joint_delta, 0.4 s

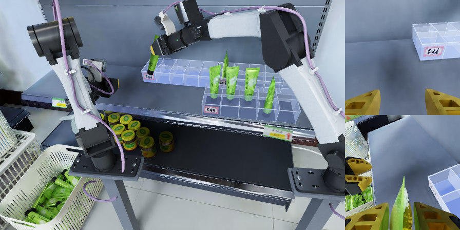R joints 48 135 119 -13 -23 3, 393 221 639, 26 86 -44, 89 -39 -23, 19. L joints 35 95 16 59 46 15, 336 402 539, 95 -21 -24, -21 -98 0, 40. Camera -416 1 1016, 75 17 -64, 16 -98 -8

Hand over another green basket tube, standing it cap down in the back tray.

R458419434464488444481 L588528541450456484499
